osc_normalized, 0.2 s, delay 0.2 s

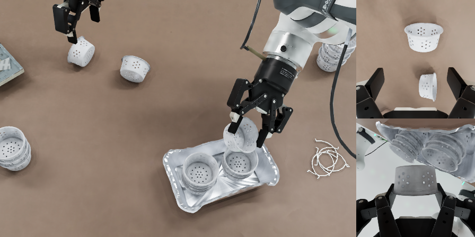R 371 -171 134, -83 38 -41, -12 -84 -53, 69. L 619 184 123, -21 -4 -98, 89 -42 -18, 88. Camera 2 -2 867, 48 -4 -88, 4 -100 7

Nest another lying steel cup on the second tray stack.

[-0.011, -0.002, -0.044, 0.003, 0.000, -0.002, 0.35, 0.014, 0.024, -0.039, 0.008, 0.001, 0.000, -0.99]
